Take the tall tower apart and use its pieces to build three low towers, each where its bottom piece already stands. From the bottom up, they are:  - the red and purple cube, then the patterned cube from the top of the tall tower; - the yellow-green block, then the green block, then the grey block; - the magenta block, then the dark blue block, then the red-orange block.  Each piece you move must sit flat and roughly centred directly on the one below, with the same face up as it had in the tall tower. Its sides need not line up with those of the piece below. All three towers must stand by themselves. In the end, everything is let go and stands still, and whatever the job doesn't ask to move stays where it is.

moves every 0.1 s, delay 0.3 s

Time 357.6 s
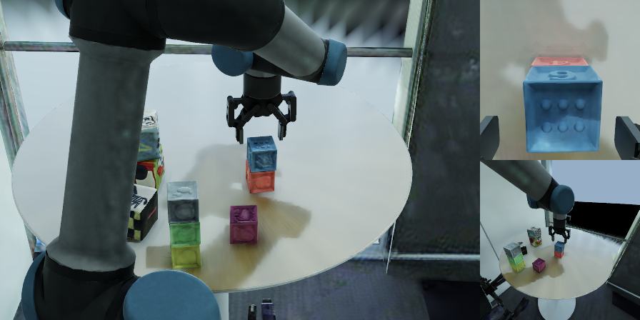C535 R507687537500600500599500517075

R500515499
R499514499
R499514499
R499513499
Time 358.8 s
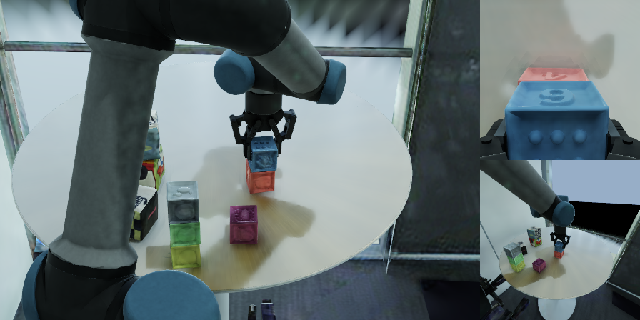C535 R508697538500600500598500518050

R499490499499500500460
R498486495
R498486492
R498488492
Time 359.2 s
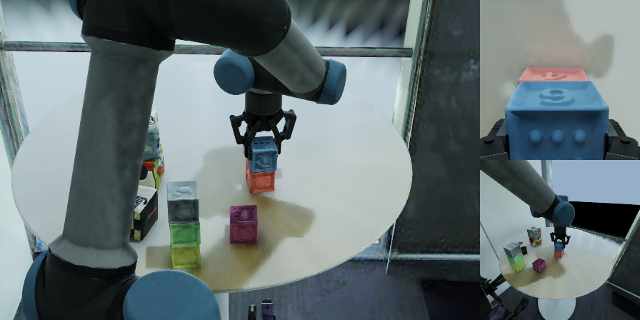C535 R508697538500600500598500518047

R499493495
R499496498
R500498498
hold
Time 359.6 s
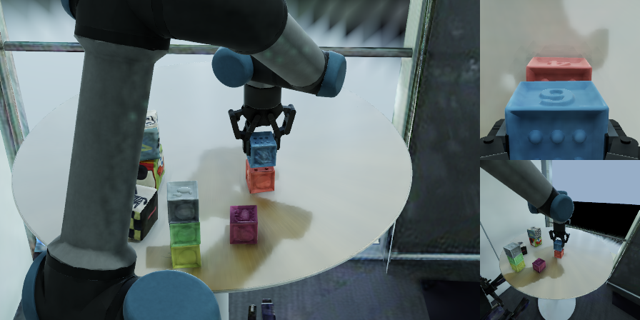C535 R507692536500600500598500518048

hold
hold
hold
hold
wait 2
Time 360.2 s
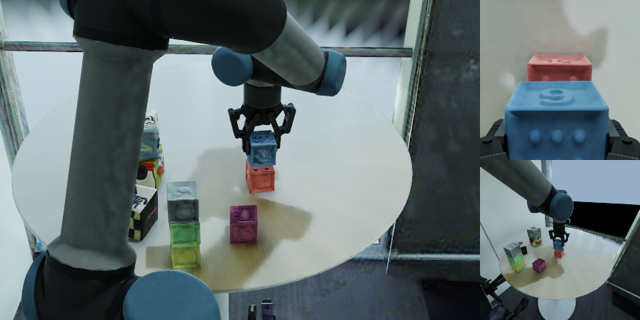C535 R507691535500600500598500518049

R499499492
R496496471
R491493443
R486493422
R482496416
R482500425
R486502448
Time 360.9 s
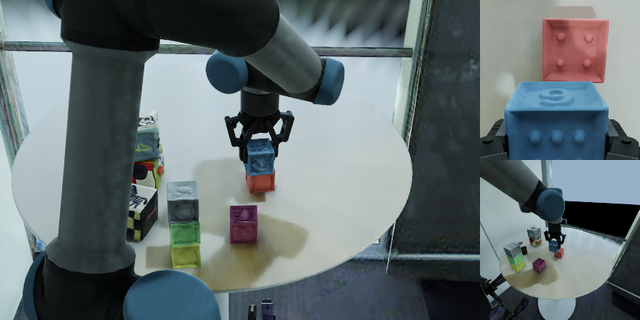C535 R505690522500600499598500518048

R494502476
R499500495
hold
hold
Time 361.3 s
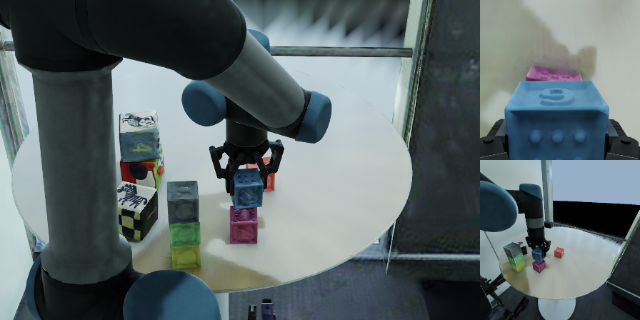C535 R499690498500600499598500518048

hold
R500506500
R499512499
R497517498
R497513498
R498510499
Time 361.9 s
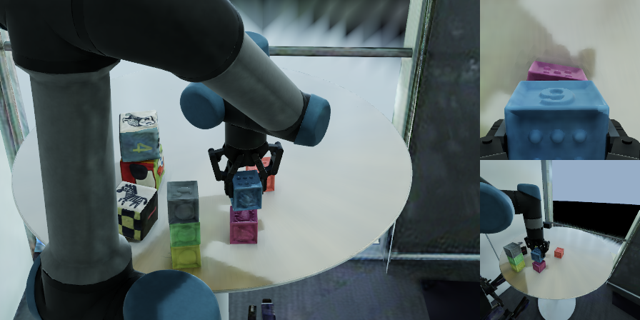C535 R499690497500600500598500518049

R499508499
R499508499
R499506499
R499504499500500500526
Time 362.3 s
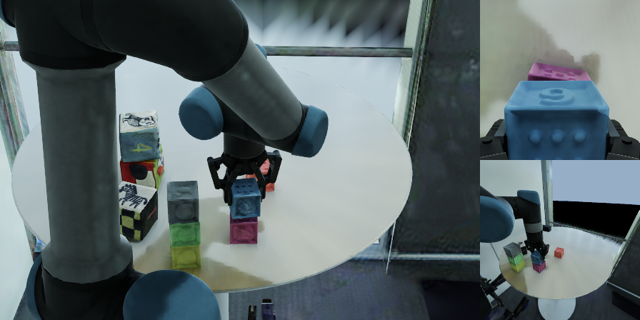C535 R499695497500600500598500518049

R499503499500500500526
R499502499500500500526
R499500500500500501522
R499494500500500501510
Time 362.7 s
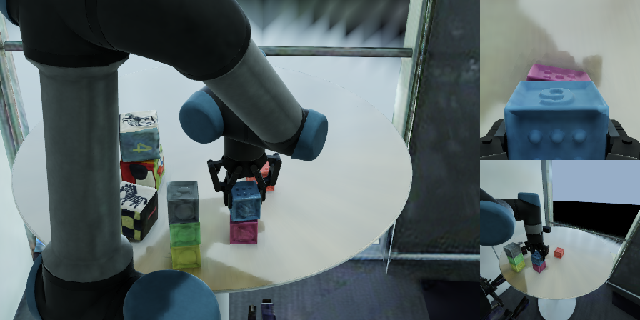C535 R498696497500600500598500518051

R499488500
R500485500
R500485502
R501484503
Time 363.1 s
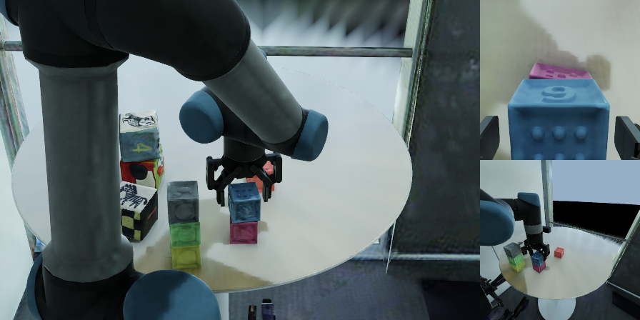C535 R498695497500600500598500518075

R501482504
R501482506
R502483508
R502485508
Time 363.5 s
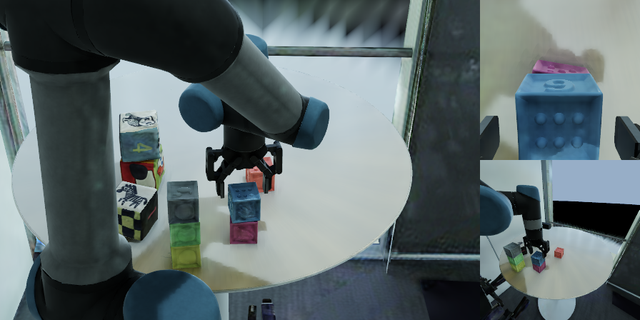C535 R498691497500600500598500518075

R501491505
R500495503
R499498502
R499498502
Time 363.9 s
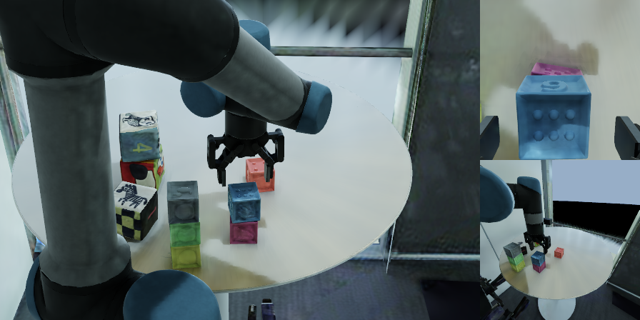C535 R499685499500600500598500518075

R499499502
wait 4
R503501508
R509506529
R516516556500501500500
R518527576500502500500
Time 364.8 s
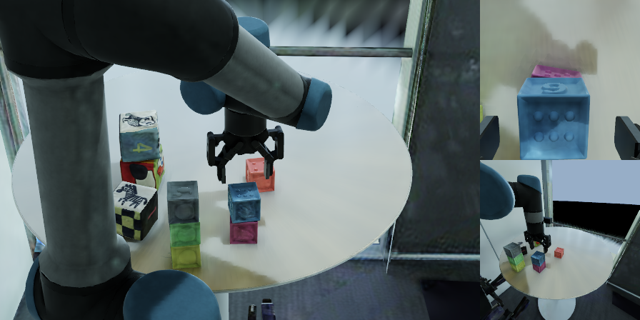C535 R499684499500600500598500518075

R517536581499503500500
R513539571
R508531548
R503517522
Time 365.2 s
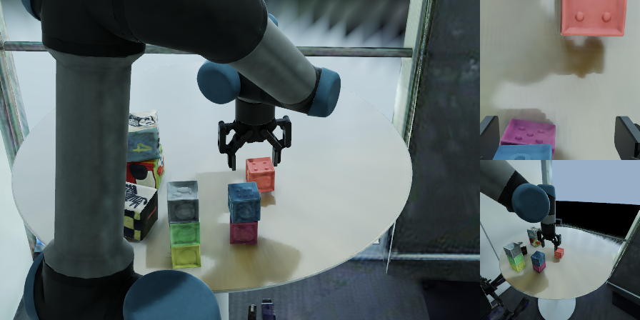C535 R504690519500600500599500516075

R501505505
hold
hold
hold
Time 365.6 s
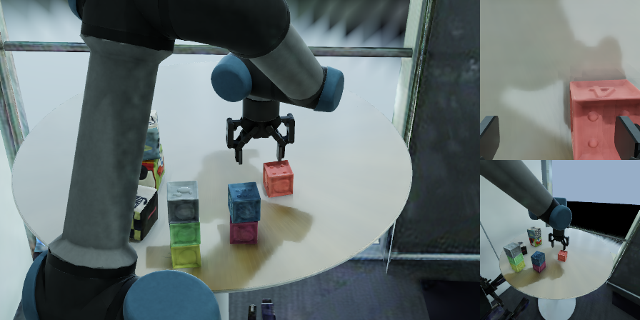C535 R507699535500600500599500515075

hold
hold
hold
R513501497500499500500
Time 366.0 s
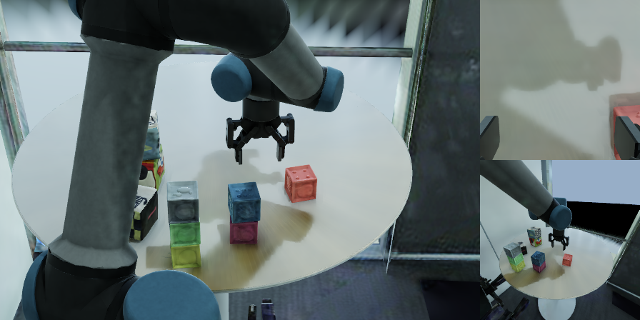C535 R507699535500600500599500515075

R540501490500496500500
R564501483500493500500
R560501482500493500500
R533501489500496500500
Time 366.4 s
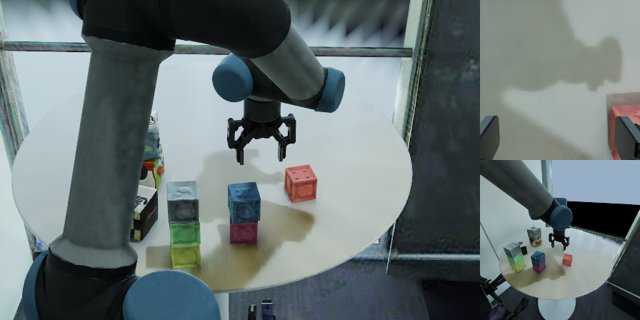C535 R507699535500600500599500515075

R509501496
R500501499
hold
hold
